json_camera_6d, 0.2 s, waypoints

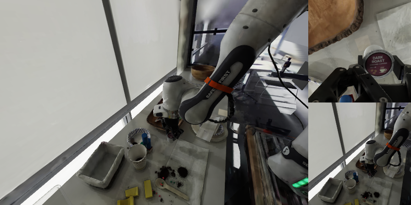R 96 190 608, 6 83 56, 63 40 -66, 50. Camera 579, -6 -83 -56
{"arm": {"position": [0.096, 0.190, 0.608], "rotation": [0.770, -0.395, 0.500, 0.635, 0.399, -0.662], "gripper": 0.050}}

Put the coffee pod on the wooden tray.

{"arm": {"position": [0.095, 0.204, 0.623], "rotation": [0.773, -0.388, 0.502, 0.632, 0.400, -0.664], "gripper": 0.010}}
